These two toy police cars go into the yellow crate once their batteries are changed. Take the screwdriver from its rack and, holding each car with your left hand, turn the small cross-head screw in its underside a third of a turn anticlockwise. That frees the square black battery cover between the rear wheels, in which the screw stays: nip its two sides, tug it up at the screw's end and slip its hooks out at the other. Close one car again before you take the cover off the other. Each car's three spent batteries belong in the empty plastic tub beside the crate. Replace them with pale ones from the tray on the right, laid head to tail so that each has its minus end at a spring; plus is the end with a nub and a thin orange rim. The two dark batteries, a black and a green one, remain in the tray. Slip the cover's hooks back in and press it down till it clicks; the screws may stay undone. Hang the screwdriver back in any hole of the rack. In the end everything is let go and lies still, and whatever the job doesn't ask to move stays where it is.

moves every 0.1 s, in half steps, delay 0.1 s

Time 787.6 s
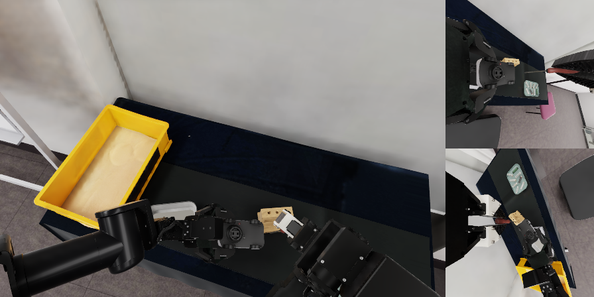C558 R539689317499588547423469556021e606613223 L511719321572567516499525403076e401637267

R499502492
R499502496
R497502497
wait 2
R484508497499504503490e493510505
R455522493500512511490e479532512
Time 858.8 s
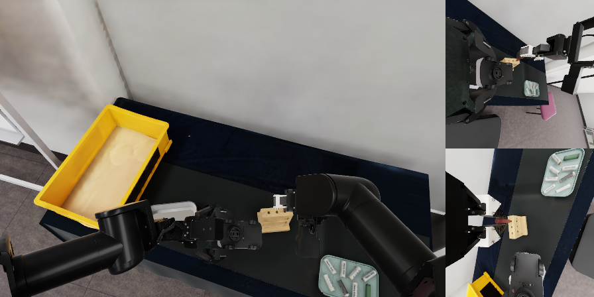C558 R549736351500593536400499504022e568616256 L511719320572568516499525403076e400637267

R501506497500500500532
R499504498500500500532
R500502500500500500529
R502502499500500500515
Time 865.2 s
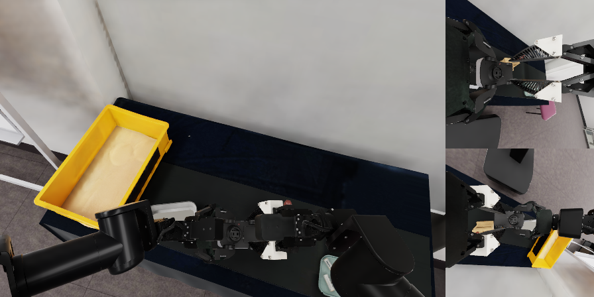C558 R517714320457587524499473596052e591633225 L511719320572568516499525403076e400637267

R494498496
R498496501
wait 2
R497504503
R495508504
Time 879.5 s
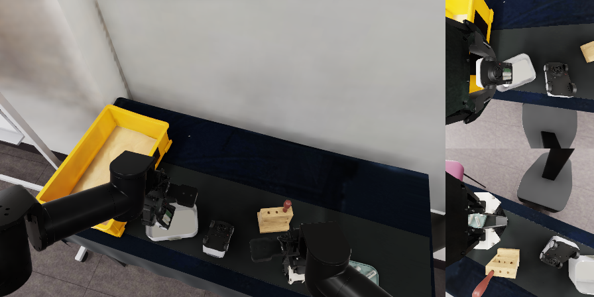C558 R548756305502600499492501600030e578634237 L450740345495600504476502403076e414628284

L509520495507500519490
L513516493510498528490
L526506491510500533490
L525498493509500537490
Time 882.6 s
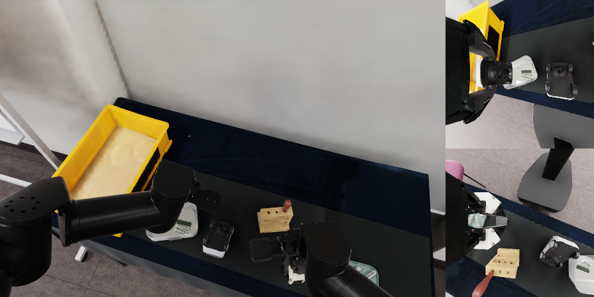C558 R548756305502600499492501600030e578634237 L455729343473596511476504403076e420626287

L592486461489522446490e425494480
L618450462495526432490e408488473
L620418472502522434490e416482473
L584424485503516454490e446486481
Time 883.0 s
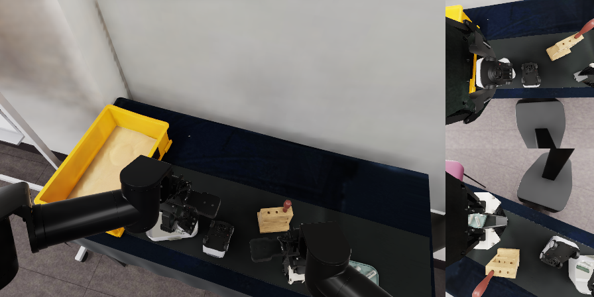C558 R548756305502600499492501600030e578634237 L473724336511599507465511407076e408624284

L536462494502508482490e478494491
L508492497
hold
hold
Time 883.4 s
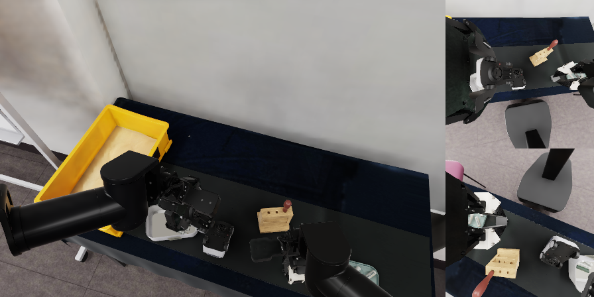C558 R548756305502600499492501600030e578634237 L481717335525597507462517409076e402623282

hold
L504502499501502497490e499502498
L516510497502504493490e501506496
L530518494500506487490e504512494
L545524488499508479490e509520490
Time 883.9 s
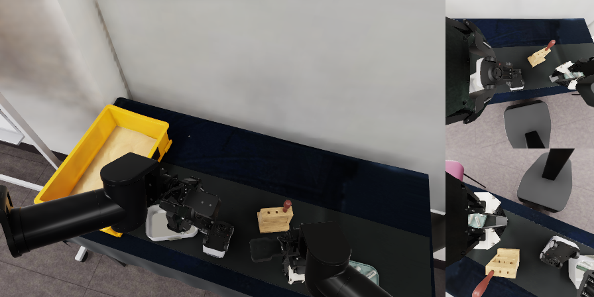C558 R548756305502600499492501600030e578634237 L483718335528596508461519410076e402624281

L557526482499510473490e511524488
L562528478499510468490e512528485
L567522474499508467490e515530482
L564514471497506463490e514532480
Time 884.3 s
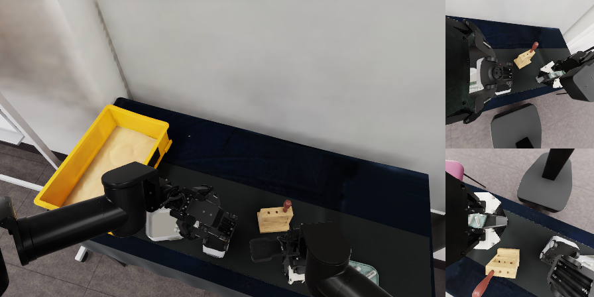C558 R548756305502600499492501600030e578634237 L496722330548588505459528413076e405629279

L562504472499504460490e513530478
L553498475499500460490e512528479
L546490475499498462490e512528479
L535486479499496467490e510524480
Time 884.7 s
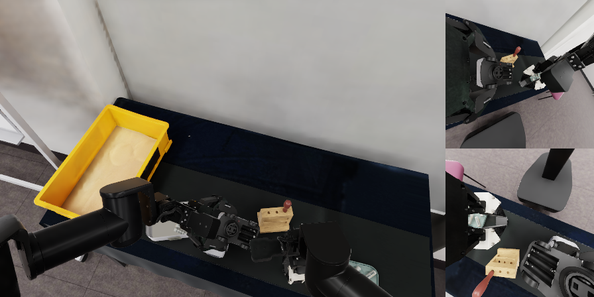C558 R548756305502600499492501600030e578634237 L510722324571570503466538414076e407635275

L526484484498494471490e508520482
L516486492498496477490e508514487
L509492495500498487490e506510492
Le501504496
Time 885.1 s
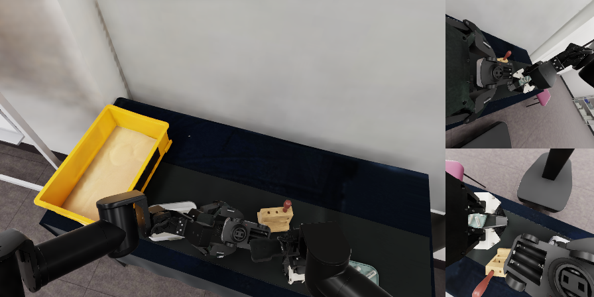C558 R548756305502600499492501600030e578634237 L515719321583556504475543413076e409638271

hold
L503496501
L502496499
hold
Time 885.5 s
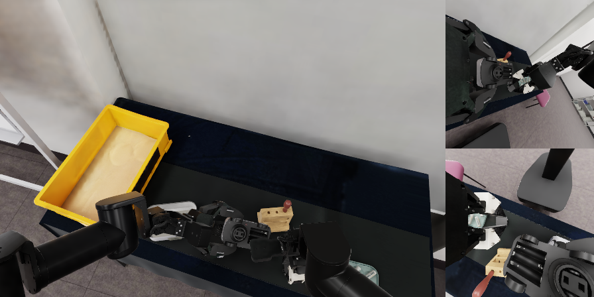C558 R548756305502600499492501600030e578634237 L515719321583555505476543413076e409639271

hold
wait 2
R499500503501502502500e503500497
R498502505502508506500e505500496
R495504510505516509500e509498495
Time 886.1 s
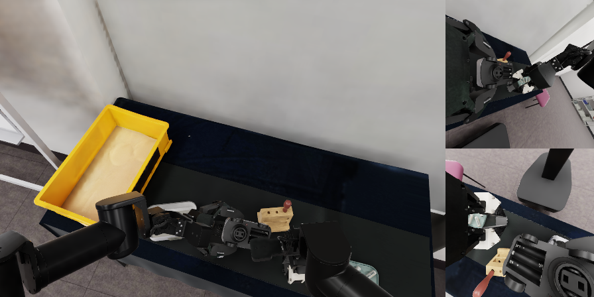C558 R548756305501600500493500600030e579634236 L515719321584555505476544413076e409639271

R498504513507524513500e514498491
R500502519508530516500e517496490
R509502524508536516500e519496489
R519502525510542516500e521496486
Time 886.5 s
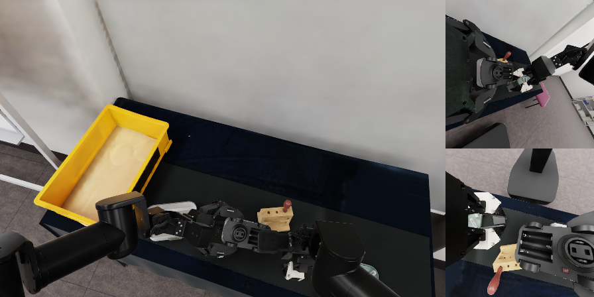C558 R547756309491599505511496599030e581634235 L515719321584555505476544413076e409639271

R528500526510546516500e524494485
R541500519507550513500e526494484
R550500516506552511500e524492483
R558500507505554509500e526492482
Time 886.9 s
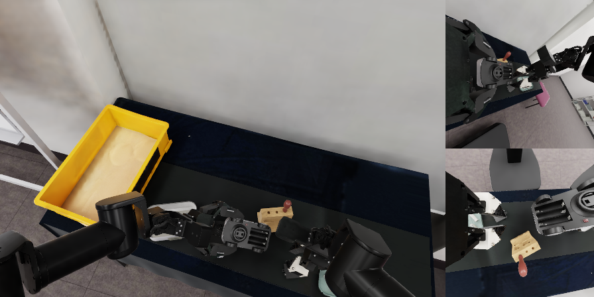C558 R553756314484597516545493589030e586632232 L515719321584555505476544413076e409639271

R568502495500554506500e527492480
R571504483497552503500e526490482
R567504474496548501500e526490482
R568502463494544500500e525490481
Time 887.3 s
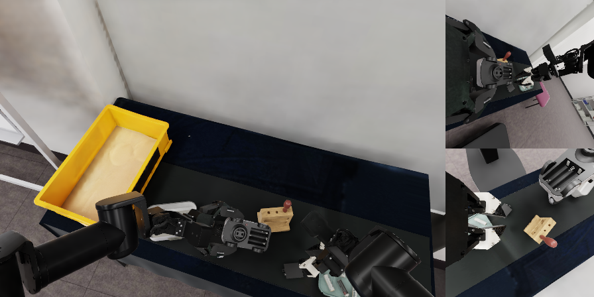C558 R565757312487597522575495566030e591630229 L515719321584555505476544413076e409639271

R562498459491540499500e523490481
R553500453489536500500e520492484
R541498454491530499500e518492485
R535498456491526499500e516492486
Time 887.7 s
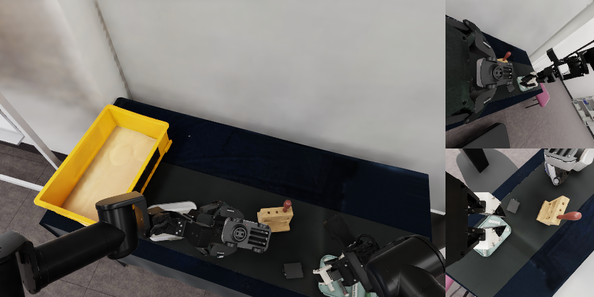C558 R576756304493598518590499543030e595629226 L515719321584555505476544413076e409639271

R524498460491520499500e511494490
R517496471493514498500e508496493
R511498483496506499500e504498494
R504500494e501500497
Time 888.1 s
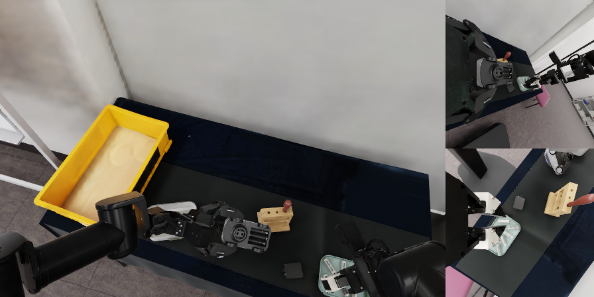C558 R580756297496599514595500531030e597627224 L515719321584555505476544413076e409639271

hold
R501502496
R501502496
hold
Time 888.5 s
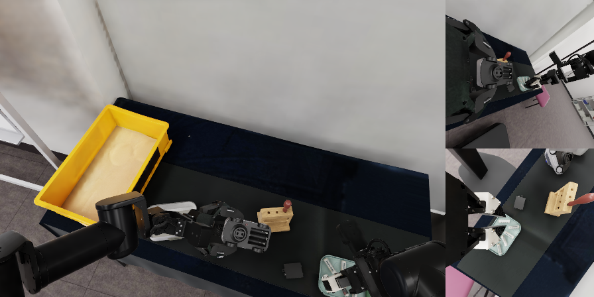C558 R580756297495599513595500531030e597627224 L515719321584555505476544413076e409639271

hold
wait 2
R500512500500504500500
R499522498500506500500
R495526498500506500500
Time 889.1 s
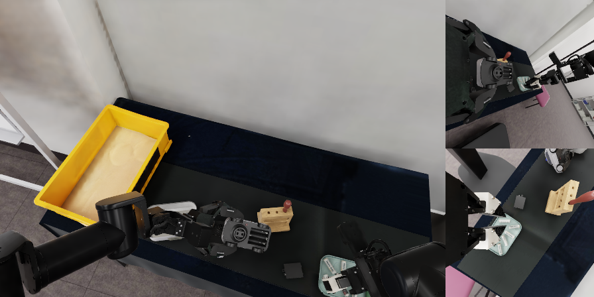C558 R581757296496599513596500530030e597628224 L515719321584555505476544413076e409639271

R493518498
R496516501
R499516503
R498518501
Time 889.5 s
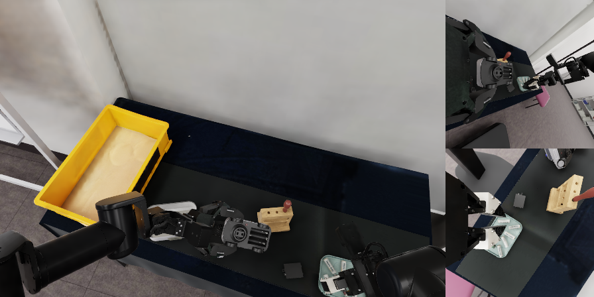C558 R581760296496599514596500527030e595630224 L515719321584555505476544413076e409639271

R495514498
R496512499
R496510499
R497510499
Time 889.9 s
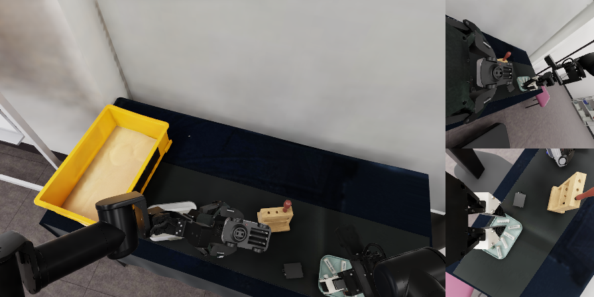C558 R581763296496599513596500527030e594630225 L515719321584555505476544413076e409639271

R497506499500500500471
R497504499500500500471
R496502499500500500478
R496502501500500500489
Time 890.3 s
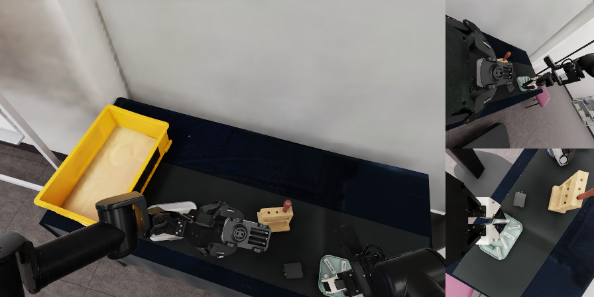C558 R581764296496599513596500527013e594631225 L515719321584555505476544413076e409639271

R496502501500500500488
R496502501500500500488
R496490501
R496476501
R499468503
R505466507
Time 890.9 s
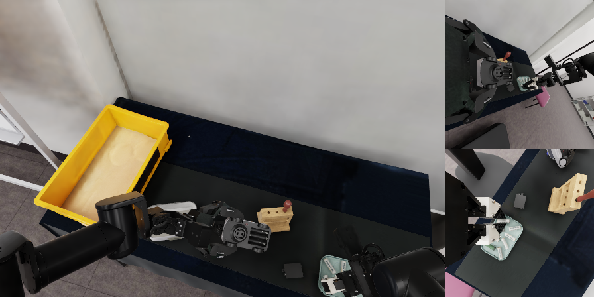C558 R580761295496599513596500527013e594630224 L515719321584555505476544413076e409639271

R503476508
R502488506
R501496504
R501498504
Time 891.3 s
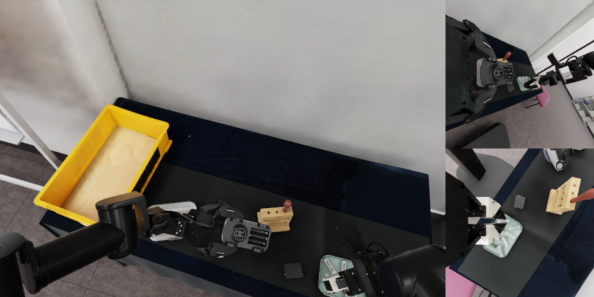C558 R580758296496599513596500527013e596629224 L515719321584555505476544413076e409639271

hold
hold
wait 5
R492500503503500501490e503500497
R471496513507502508490e505502490
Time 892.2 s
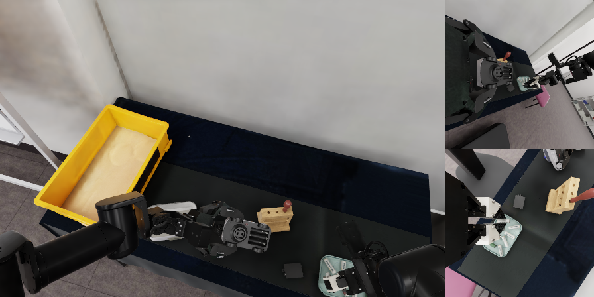C558 R580758297496599514596500527013e596629223 L515719321584555505476544413076e409639271

R440490523514504516490e509504478
R417482534520508520490e512508468
R400470540525514527490e513508459
R391452545527520533490e517508452
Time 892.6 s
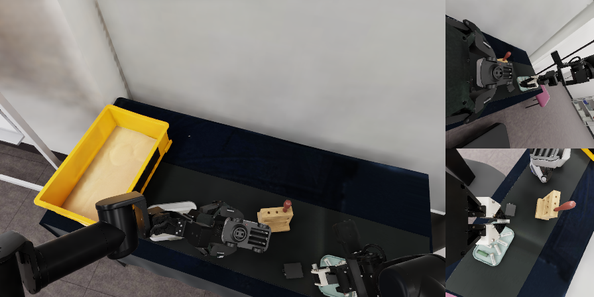C558 R567754304486596526597508523013e598629219 L515719321584555505476544413076e409639271

R399434544527528533490e518506445
R409418543525534536490e519504440
R425408535522540537490e520500438
R455406522517546536490e521496435
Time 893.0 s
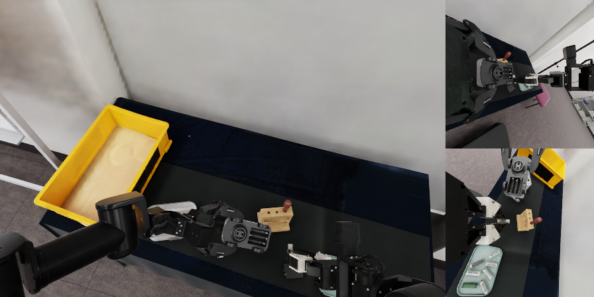C558 R547739315472583548595530505013e601630209 L515719321584555505476544413076e409639271

R478412510510550535490e520492436
R500426494501552533490e518488438
R513440478496550531490e518486443
R526456465490548527490e515482446
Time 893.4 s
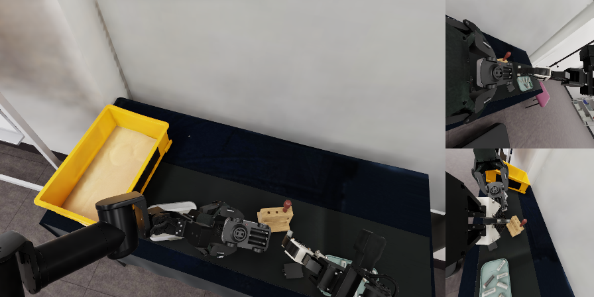C558 R545722318473573563581552474013e605629198 L515719321584555505476544413076e409639271

R529474451485544522490e513482453
R526486448484538521490e511482460
R520494450485530516490e510484469
R516500456487522511490e506488476
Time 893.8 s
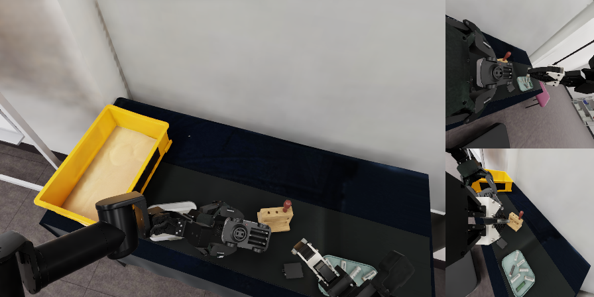C558 R551716310481576562560559446013e607626190 L515719321584555505476544413076e409639271

R507500472492514507490e504492486
R502502487497506503490e502496493
R498500494
R498502494
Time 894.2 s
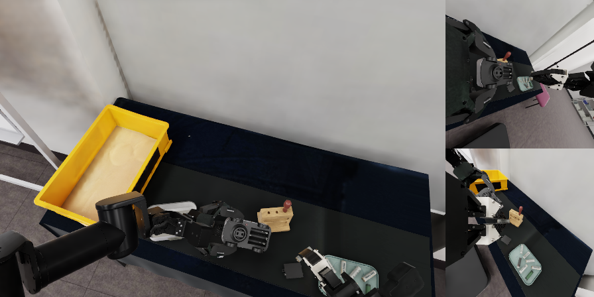C558 R552716306483578560552559439013e608624187 L515719321584555505476544413076e409639271

R499502496
R499502496
R499502496
R499502496
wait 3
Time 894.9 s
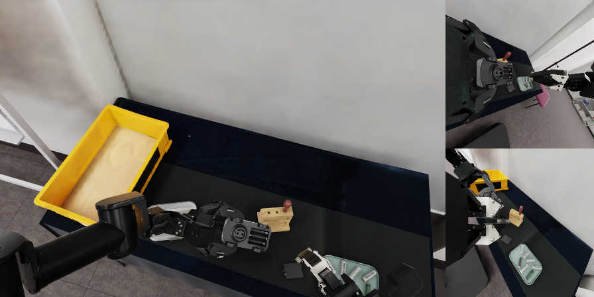C558 R552716306483578560552559439013e608624187 L515719321584555505476544413076e409639271

hold
R498500505500502500490e497506503
R494496519501510504490e489518510
R487494536501522508490e475538519
R478492546498530513490e462554531
R464492549496536518490e450564537
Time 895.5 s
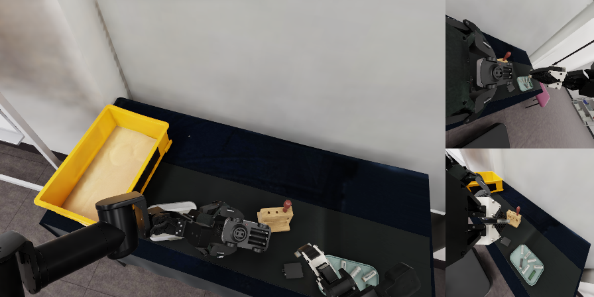C558 R552716310487578562543560433013e605629189 L515719321584555505476544413076e409639271

R454492544492542524490e439568543
R443492535489544529490e429568546
R429494521486542533490e426562548
R420498507482540534490e423554547
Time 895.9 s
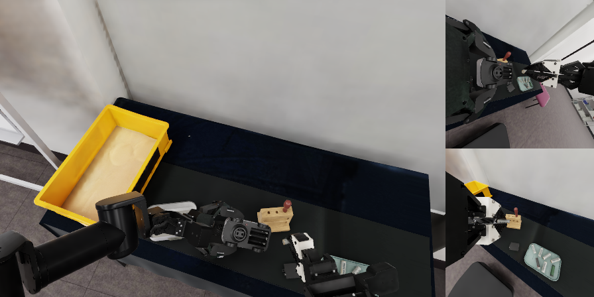C558 R544716316492581559511559420013e593641197 L515719321584555505476544413076e409639271

R414498497482534532490e424546544
R414496490483526529490e432536537
R428496489485520524490e446524528
R454496495491512516490e466514518
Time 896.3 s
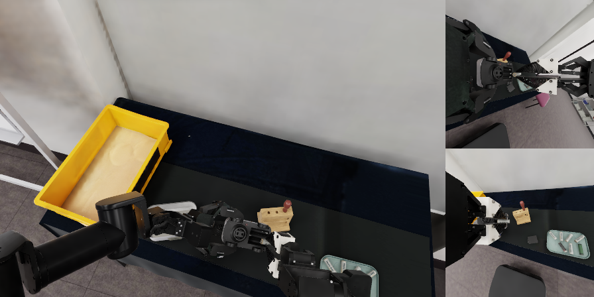C558 R529716314487586550481547414013e581649204 L515719321584555505476544413076e409639271

R482496502498504505490e486506509
R498496505
R501498504
hold
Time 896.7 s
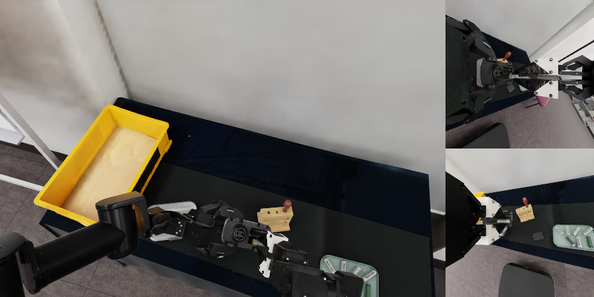C558 R525716313485586548476544414013e577651206 L515719321584555505476544413076e409639271

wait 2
R496506506501502502490
R491512510503504501490
R488516508
R489512504
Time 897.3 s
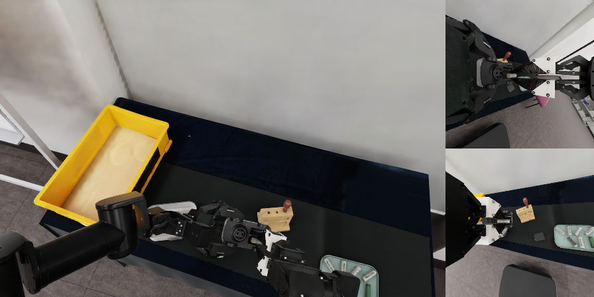C558 R524717315486586550475545415013e576652206 L515719321584555505476544413076e409639271

R492510503
R495508504
R497508503
R497506503
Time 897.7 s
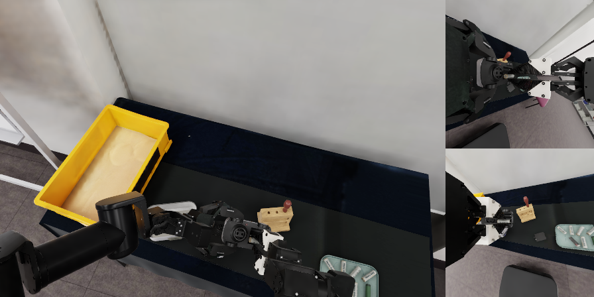C558 R523719316486586550474545415013e574652206 L515719321584555505476544413076e409639271

R499504503
hold
R500500500503500501514
R500498500503500501507
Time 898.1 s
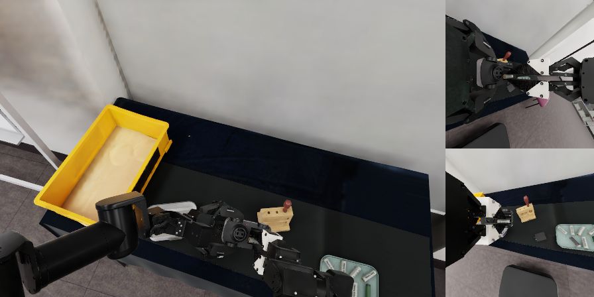C558 R522719316486585550474546415014e574652206 L515719321584555505476544413076e409639271

R499500498500500500505
hold
hold
hold
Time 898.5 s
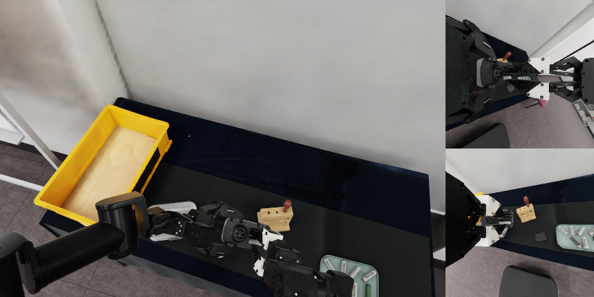C558 R522719316486585550474546415019e574652206 L515719321584555505476544413076e409639271

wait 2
R502490495
R504480488
R503484490
R503484490500500500510
R505480485500500500510
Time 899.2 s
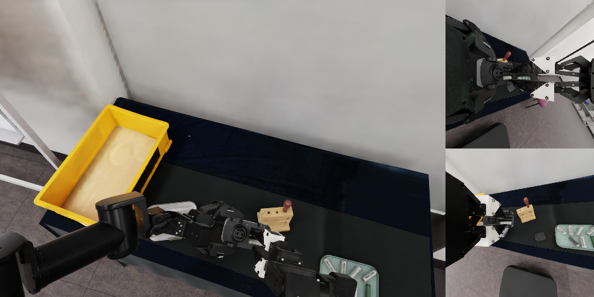C558 R523717314486585550474546415020e575652205 L515719321584555505476544413076e409639271

R506476487500500500509
R504486492
R501496497
hold
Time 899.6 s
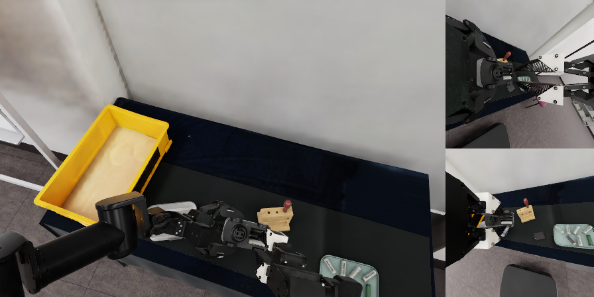C558 R524714313486585550474546415029e576651205 L515719321584555505476544413076e409639271

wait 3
R506498504503498497500e506498498
R521496516507494491500e516492497
R540490535515486482500e531484497
R562484550522478473500e547474496
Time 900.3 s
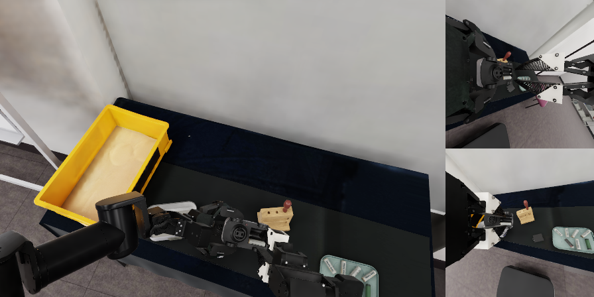C558 R526713315487584553479550416030e579650204 L515719321584555505476544413076e409639271

R576480558528472465500e559464494
R580478557528468460500e566456494
R575480550528462458500e571448492
R571482538526456459500e574440486
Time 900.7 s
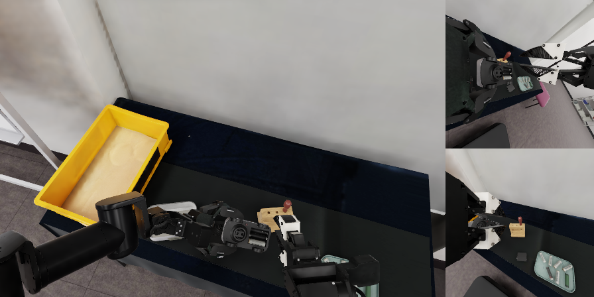C558 R538708326493574567510567427030e590643203 L515719321584555505476544413076e409639271

R569490520521454458500e574432480
R568500501516454462500e570428477
R563510480511454466500e563424473
R565520462504456471500e558422471
